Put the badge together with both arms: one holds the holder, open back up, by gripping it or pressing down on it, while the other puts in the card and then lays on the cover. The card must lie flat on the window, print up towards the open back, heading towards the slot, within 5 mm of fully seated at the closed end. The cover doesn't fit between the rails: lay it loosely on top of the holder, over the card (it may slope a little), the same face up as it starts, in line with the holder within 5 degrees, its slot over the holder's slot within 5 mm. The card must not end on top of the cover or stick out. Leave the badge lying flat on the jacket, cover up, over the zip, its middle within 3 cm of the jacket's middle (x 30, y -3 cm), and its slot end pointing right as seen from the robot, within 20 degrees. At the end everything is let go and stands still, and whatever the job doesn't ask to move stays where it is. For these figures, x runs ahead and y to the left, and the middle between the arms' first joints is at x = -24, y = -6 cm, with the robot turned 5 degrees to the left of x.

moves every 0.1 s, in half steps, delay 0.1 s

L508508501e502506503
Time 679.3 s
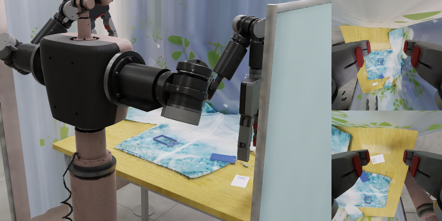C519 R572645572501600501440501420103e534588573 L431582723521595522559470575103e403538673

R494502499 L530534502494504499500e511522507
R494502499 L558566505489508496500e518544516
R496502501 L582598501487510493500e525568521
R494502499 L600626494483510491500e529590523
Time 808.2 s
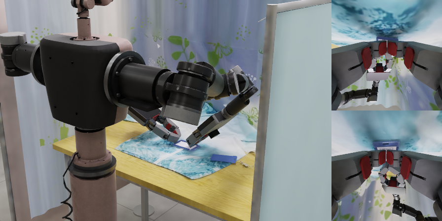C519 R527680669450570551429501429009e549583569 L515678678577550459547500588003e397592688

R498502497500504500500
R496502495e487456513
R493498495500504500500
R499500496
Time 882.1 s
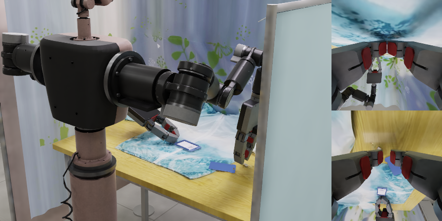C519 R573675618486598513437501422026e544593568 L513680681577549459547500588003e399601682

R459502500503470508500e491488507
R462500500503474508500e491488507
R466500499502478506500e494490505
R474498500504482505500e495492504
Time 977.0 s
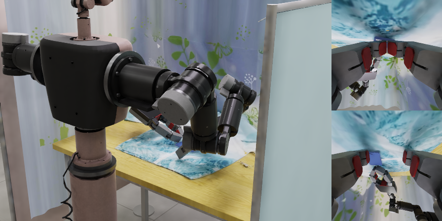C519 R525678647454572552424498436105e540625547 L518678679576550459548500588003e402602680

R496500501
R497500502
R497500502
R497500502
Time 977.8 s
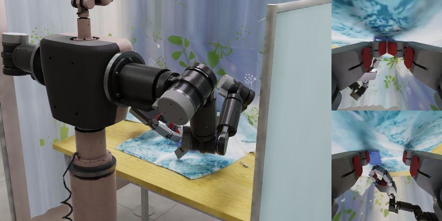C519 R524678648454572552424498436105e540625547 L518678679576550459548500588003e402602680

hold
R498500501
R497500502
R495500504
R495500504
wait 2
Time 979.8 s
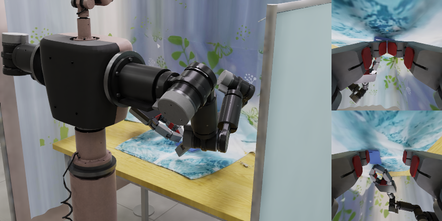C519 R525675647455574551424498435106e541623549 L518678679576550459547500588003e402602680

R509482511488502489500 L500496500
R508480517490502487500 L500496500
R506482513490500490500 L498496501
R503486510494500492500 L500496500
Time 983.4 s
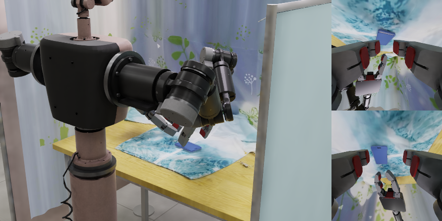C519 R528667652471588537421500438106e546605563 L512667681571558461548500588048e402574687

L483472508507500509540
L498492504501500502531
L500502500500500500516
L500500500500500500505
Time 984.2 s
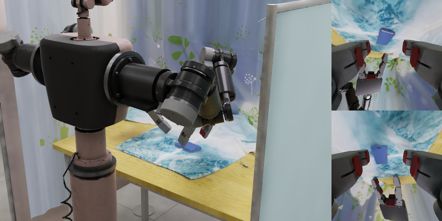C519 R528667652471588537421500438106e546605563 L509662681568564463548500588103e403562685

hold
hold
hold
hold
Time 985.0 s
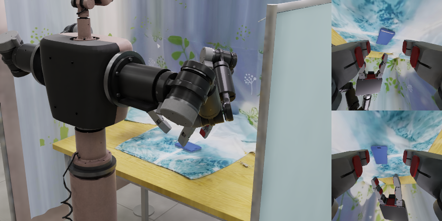C519 R528667652471588537421500438106e546605563 L509662681568564463548500588103e403562685

done
